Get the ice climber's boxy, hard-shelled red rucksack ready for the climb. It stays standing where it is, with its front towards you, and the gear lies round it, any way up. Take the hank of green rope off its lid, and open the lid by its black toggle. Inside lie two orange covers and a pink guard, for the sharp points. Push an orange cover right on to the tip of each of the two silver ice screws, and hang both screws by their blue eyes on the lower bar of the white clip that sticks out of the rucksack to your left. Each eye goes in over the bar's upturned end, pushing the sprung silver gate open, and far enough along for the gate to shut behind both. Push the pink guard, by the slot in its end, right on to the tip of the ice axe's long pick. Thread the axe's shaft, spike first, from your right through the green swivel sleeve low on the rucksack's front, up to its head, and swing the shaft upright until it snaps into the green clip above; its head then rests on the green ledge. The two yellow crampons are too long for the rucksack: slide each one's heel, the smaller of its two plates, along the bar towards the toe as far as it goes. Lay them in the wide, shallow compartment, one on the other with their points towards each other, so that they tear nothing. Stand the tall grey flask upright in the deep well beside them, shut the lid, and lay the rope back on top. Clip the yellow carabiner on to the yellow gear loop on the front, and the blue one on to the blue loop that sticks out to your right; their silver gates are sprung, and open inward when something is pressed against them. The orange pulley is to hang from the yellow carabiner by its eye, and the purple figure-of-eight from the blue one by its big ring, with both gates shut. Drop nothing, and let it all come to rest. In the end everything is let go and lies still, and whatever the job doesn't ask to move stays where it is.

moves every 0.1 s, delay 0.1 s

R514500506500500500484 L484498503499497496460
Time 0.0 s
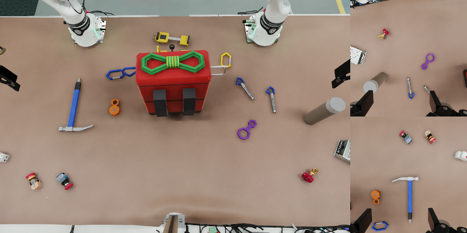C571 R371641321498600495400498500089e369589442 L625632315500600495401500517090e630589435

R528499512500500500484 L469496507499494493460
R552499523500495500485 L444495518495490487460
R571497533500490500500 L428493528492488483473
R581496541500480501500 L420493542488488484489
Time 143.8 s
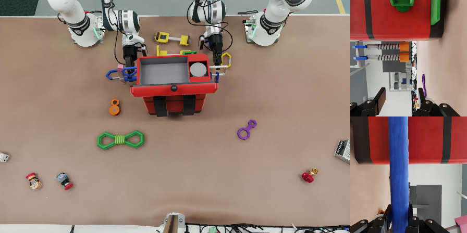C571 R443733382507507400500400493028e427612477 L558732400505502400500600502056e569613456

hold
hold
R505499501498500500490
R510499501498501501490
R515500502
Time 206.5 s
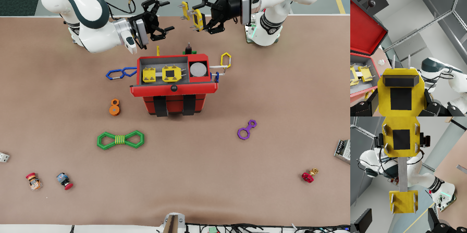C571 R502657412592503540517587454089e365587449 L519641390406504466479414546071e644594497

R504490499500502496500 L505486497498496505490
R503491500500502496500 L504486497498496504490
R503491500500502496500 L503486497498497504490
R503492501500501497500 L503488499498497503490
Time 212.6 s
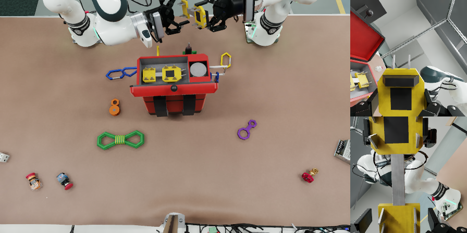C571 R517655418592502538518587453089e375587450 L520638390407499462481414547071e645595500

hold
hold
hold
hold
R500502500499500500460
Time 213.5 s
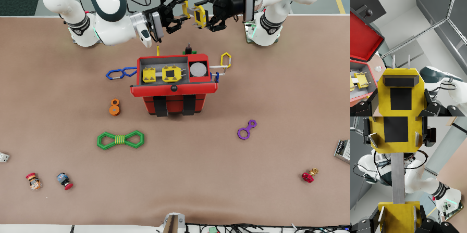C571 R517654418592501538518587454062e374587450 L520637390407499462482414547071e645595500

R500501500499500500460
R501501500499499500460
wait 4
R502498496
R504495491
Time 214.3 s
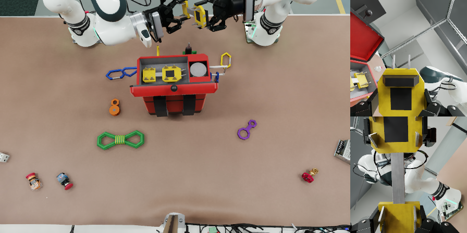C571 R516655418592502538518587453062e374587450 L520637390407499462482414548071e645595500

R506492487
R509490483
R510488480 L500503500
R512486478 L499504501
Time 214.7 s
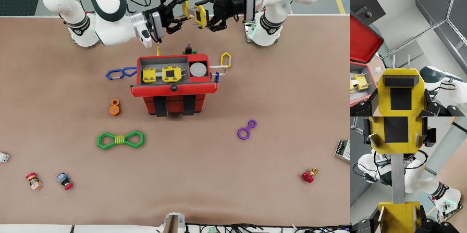C571 R517653416592502539518586453062e375587450 L520637389408499462482414548071e645595500

R512486478 L499504502
R511487479 L499503502
R510488481 L499503502
R509490485 L499503502
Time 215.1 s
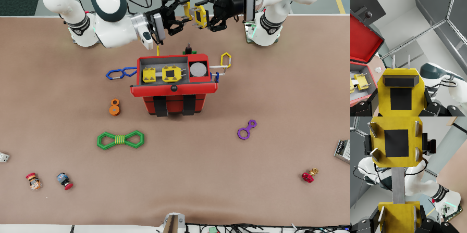C571 R519651412592502539518586453062e378588450 L520637389408499462482414548071e645595500

R508491486 L499503502
R508490486 L499503502
R509490485 L500502502
R509490485 L500502501
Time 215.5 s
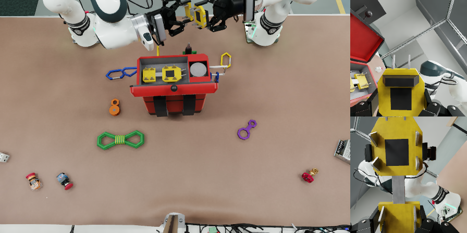C571 R519650411592502539518587453062e379588450 L520637389407499462482414548071e645595500

R508491487
R507493489
R506494491
R506495492
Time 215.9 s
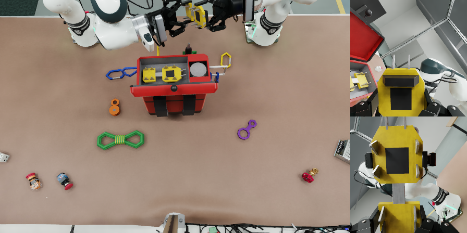C571 R520649409592502539518587454062e380588450 L520638389407499462482414547071e645595500

R506495492
R506495492
R505495493
R505496495
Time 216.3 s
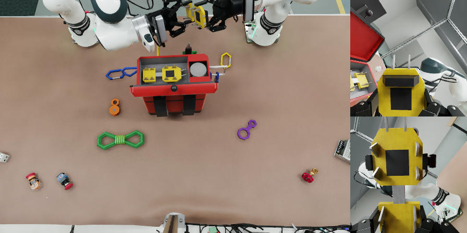C571 R520649408592502539518587454062e381588450 L520638389407499462481414547071e645595500

R504496496
R504496497 L499500502
R503496498 L499500503
R502496498 L498500504
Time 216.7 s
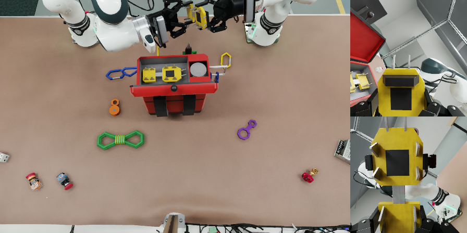C571 R521649408592502540518587453062e382588451 L520638388408499461481414547071e644595500

R502496498 L498500504
R501496499 L498501505
R501497499 L498501505
R501497499 L497501505
R501497500 L497501505
R500497500 L497502506
R500498500 L497502506
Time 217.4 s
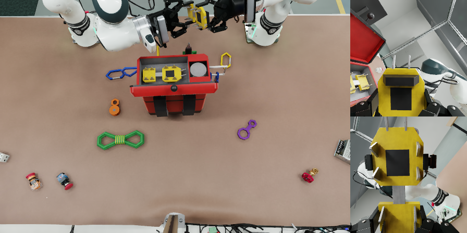C571 R521648407592503539518586453062e382588451 L521637388408499461481413547071e644595500

R499498499 L497502506
R498498499 L497502506
R498498499 L497502506
R498498499 L497502506
R498498499 L497502506
R497499502 L497502506
R496501504 L497502506
R496501504501501499520 L497502506
R496501504501501499520 L497502506
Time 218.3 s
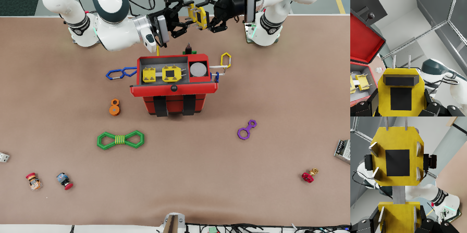C571 R522648407592503539518586453062e382588451 L521637388408499461481413546071e644595500

R496501504501501499520 L497502506
R495503506500500500514 L498500504
R494512510 L503492496
R495516512 L505488491
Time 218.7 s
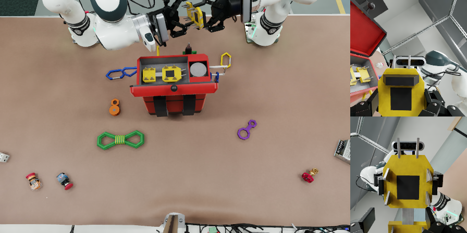C571 R522645406593500537519586452082e381588450 L519641392407501464481413546071e645595500

R495516511 L505488491
R496512508 L504488492
R497507506 L503490494
R498502503 L502494497
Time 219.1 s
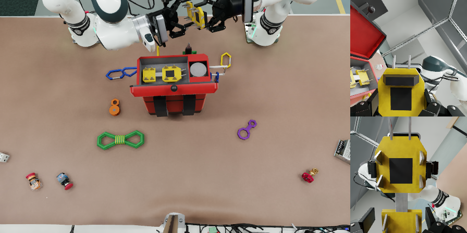C571 R521649408592502538518586453082e381588451 L520639390407500463482413546071e645595500

R499498501 L501498500
R492497497
R484498493
R476499489
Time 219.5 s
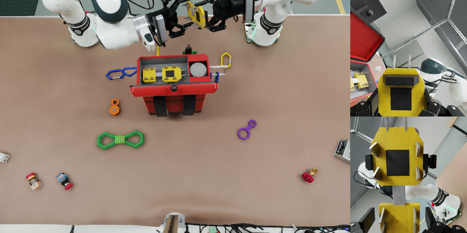C571 R520649409592502539518586452082e380588450 L520638389407499462482414547071e645595500

R471499485
R463497480498501502491 L499488499504503501490
R458495477495500504491 L498476498507506503490
R445493465486500510492 L494471494518515504490
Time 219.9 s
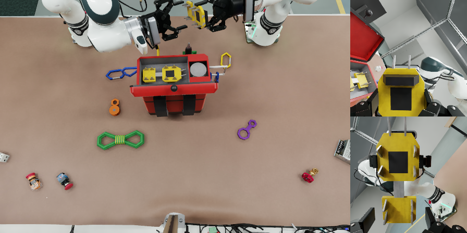C571 R511650404592506539516584449073e372588449 L520636389407500464482413546071e646595499

R435490455479501515500 L489472492526523506490
R428488445474501520500 L485484490534528503490
R428486441472500522500 L480499485538529499490
R431491440472499524500e477500517 L475512481540528492490
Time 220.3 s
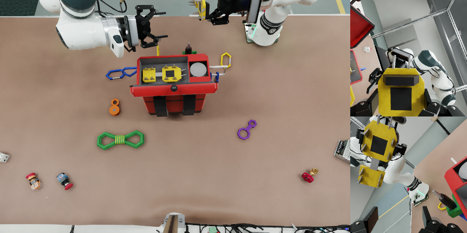C571 R492650392588530536504572430074e359588450 L520626388401501484494404529071e648593493

R436501439472498526500e498498515 L471517479541527487490
R440514437475496528500 L469520478541523482490
R443524437478495529500 L470521478540521478490
R445533435481494528500 L471522478538517473490
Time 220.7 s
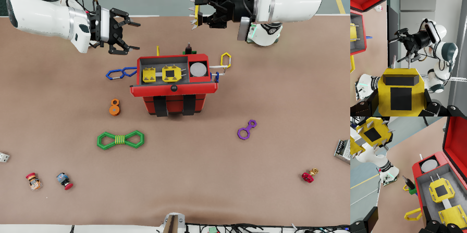C571 R467648372575563522492541409074e351588455 L516628384403517516481402488071e640586473

R446541432483493528500 L473523479537514470490
R449550430485492526500 L476524478534509466490
R450556429487491525500 L478525479532505463490
R453564430489491522500 L479526480529500460490
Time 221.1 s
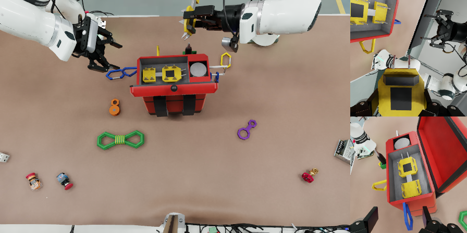C571 R451658355558580512492521403074e359588452 L511633379414539534450423462071e630585458

R455568432490492520500 L478527481527496459490
R459574435492493518500 L478527482523491458490
R463577437493494516500 L479528483521488458490
R471580440494495512500 L480529483517484459490
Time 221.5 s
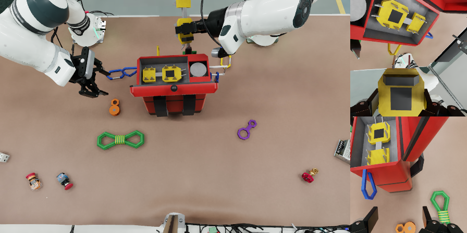C571 R437676338545589507498509400074e374589445 L507638374433563538429460442071e621587447

R475584442495496510500 L480530484514481459490
R480589445496497509500 L480531485510477461490
R483592448497497508500e559543445 L480531486508475462490
R489595452498498507500e550548443 L481532487504472464490
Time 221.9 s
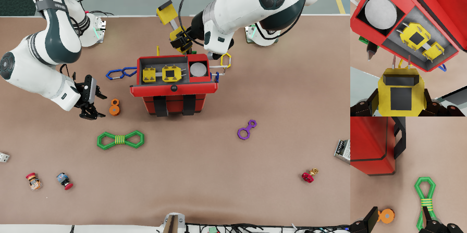C571 R429699324538592502503501400074e390596434 L504644370454583531437494423071e613590440

R493597455499499505500 L482533487502470465490
R496594460 L482534487498467467490
R497592464 L482536488496466468490
R499579470502500501500 L483538489494467472490
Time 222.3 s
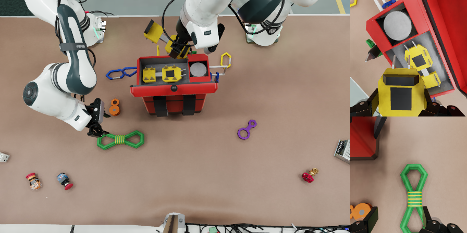C571 R427724314534594500505499400074e400607421 L501651365476596516467508406071e606593436

R500568475 L484539489492468475490
R501546482 L487541490493473480490
R501529488 L490541492494478484490
R501517492 L493532495497487489490
